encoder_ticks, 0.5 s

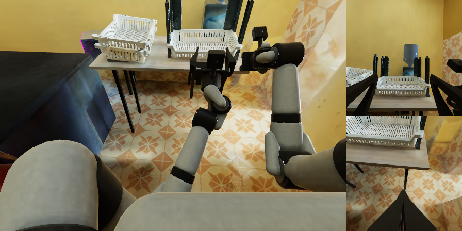R joints -16 6 8 -121 7 76 -3, 662 -237 128, 86 -1 -51, 1 -100 3, 0. L joints 13 -12 -38 -115 -27 -3 18, 561 -65 219, 86 -10 51, -14 -99 3, 89. Torso joints 440. Base. Camera 64 59 429, 70 1 -71, 0 -100 -1
1863,2117,2134,673,2132,2910,2013,0,2191,1912,1613,742,1740,2008,2252,89,440,0,0,2048

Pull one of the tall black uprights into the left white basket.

1863,2117,2134,673,2132,2910,2013,0,2191,1911,1613,742,1739,2008,2252,89,440,23,8,2051
